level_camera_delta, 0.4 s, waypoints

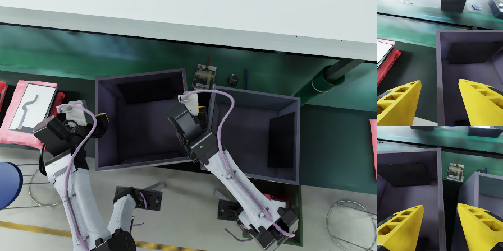R -3 634 210, -8 70 71, 99 -1 12, 61. L -354 631 183, -8 66 75, 99 -1 11, 65. Camera 857, 0 97 23, 100 1 0

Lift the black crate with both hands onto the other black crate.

R501532496499500499499 L500527497499500500499
